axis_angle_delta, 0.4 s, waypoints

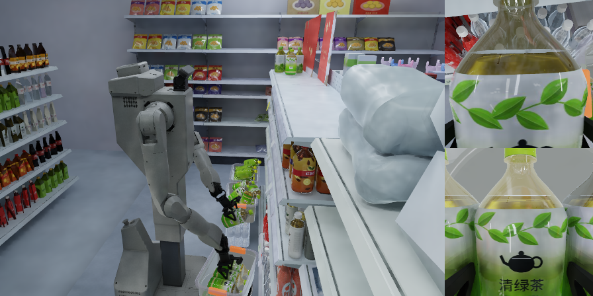R 358 -93 -988, 21 -4 -98, -21 -98 0, 85. L 376 183 -768, 62 -7 -78, -11 -99 0, 87. Base. Camera 535 -1691 385, -12 93 -34, 99 13 0

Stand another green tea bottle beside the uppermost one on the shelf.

right position: 0.0 -0.1 -0.5; rotation: -0.47 -0.88 -0.10 0.1; gripper: 8.7
left position: 0.0 0.0 0.0; rotation: -0.61 -0.17 0.78 0.1; gripper: 6.8
base: 0.0 0.0 0.0
